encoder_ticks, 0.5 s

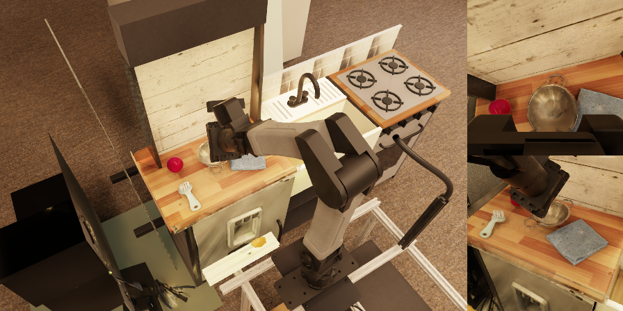R joints 6 92 50 -6 1 20, 383 51 58, 68 5 -73, -17 -96 -21, 30. Camera -165 321 860, 53 -31 -79, -50 -86 0
2115,3092,2622,1979,2064,2275,30

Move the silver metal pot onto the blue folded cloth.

1930,3055,2630,1882,1892,2409,22
